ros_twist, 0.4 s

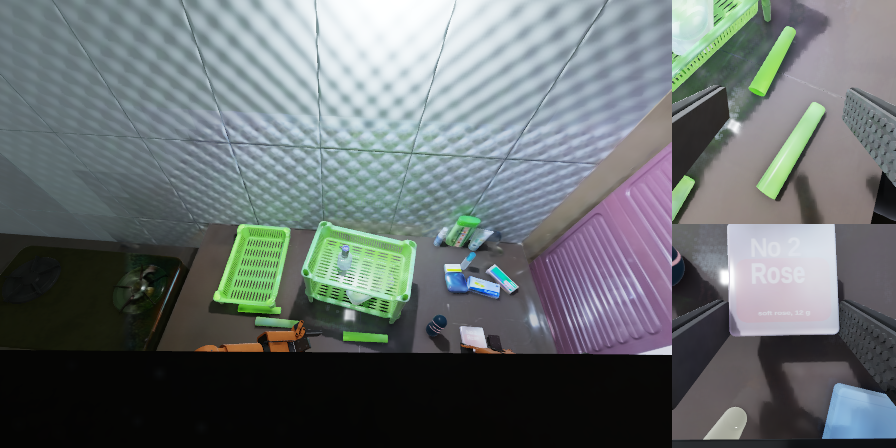R 262 -407 49, 41 -3 -91, -9 -100 0, 68. L 238 30 136, 22 -64 -74, -94 -33 0, 71. Base. Camera 57 0 944, 59 0 -81, 1 -100 0

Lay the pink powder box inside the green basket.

right_twist: {linear: {x: -0.059, y: 0.116, z: 0.064}, angular: {x: -0.02, y: 0.07, z: 0.65}}
right_gripper: {position: 0.061}
left_twist: {linear: {x: 0.000, y: 0.000, z: 0.000}, angular: {x: 0.00, y: 0.01, z: 0.00}}
left_gripper: {position: 0.073}
cmd_vel: {linear: {x: 0.000, y: 0.000}, angular: {z: 0.000}}
